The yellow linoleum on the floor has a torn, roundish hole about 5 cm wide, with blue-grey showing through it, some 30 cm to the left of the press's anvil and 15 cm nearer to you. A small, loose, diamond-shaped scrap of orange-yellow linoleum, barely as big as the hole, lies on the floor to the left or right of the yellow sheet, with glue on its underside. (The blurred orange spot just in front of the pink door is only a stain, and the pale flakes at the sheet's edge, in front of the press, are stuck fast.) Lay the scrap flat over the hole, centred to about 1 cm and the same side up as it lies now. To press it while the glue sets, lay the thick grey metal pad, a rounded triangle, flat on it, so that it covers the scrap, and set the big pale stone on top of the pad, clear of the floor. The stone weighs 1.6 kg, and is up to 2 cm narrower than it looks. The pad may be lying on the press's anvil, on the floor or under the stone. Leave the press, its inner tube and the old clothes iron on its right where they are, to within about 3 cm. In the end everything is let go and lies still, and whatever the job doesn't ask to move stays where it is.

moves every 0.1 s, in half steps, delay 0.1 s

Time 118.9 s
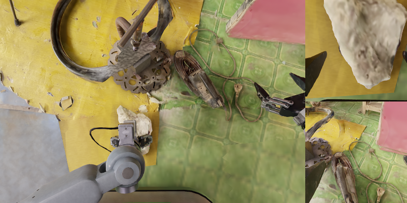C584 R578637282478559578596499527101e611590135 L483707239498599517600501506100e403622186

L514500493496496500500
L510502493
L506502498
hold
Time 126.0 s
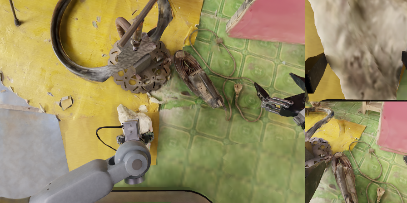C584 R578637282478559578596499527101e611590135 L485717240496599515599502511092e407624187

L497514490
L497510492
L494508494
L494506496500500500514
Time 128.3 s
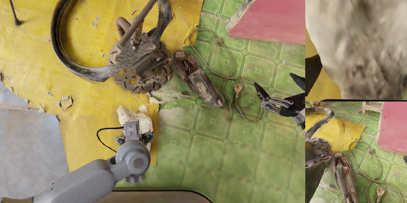C584 R578637282478559578596499527101e611590135 L485723239496599515599502513100e409625187

L501508510
L501508512
L503508510
L503504508
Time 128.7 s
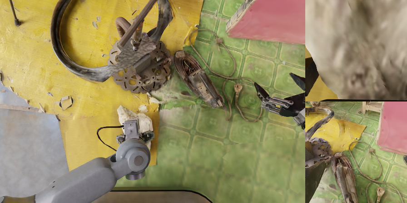C584 R578637282478559578596499527101e611590135 L485725240496599515599502513100e409625187

L502500506
L502498506
L502498504
L502498504
L502498504
L502498504
L502498504
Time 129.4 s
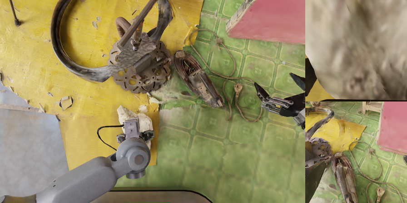C584 R578637282478559578596499527101e611590135 L485726241496599515599502513100e410625188

hold
L502500500500500500460
L500500500500500500460
L500500500500500500460
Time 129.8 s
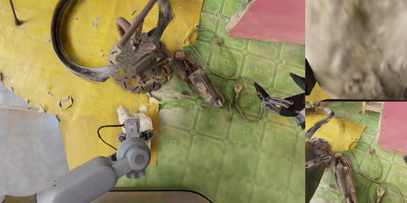C584 R578637282478559578596499527101e611590135 L485725241497599515599501513098e410625188

L500500500500500500460
L500500500500500500460
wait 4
L500498500
L500494500
L500488500
L500484500
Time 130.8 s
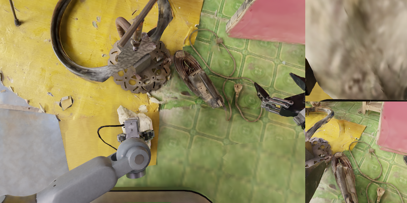C584 R578637282478559578596499527101e611590135 L485725241496599515599502513097e410625188

L502478502
L506470506
L511464511
L500500500500500500490
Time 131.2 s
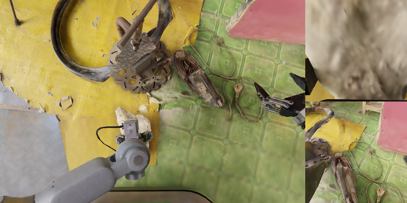C584 R578637282478559578596499527101e611590135 L483724239495599513599504513096e409625187

L500500500
hold
L498504500
L500506502
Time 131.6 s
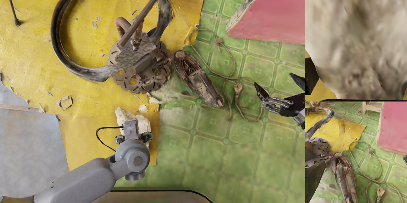C584 R578637282478559578596499527101e611590135 L483724239495599513599504512096e409625187

L500504502
L500500500
L500496500
L498486500
L498478498
L502472500502498496490
L508468504504498494490
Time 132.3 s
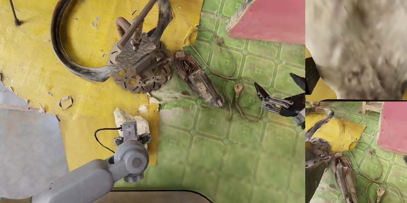C584 R578637282478559578596499527101e611590135 L481723237494599513599505513095e408624187

L510472507504500494490
L509478509
L507484508
L507486508
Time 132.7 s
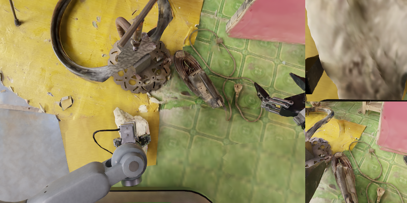C584 R578637282478559578596499527101e611590135 L482720237495599514599503513094e406624186

L507488508
L507490508
L507490508
L507490508
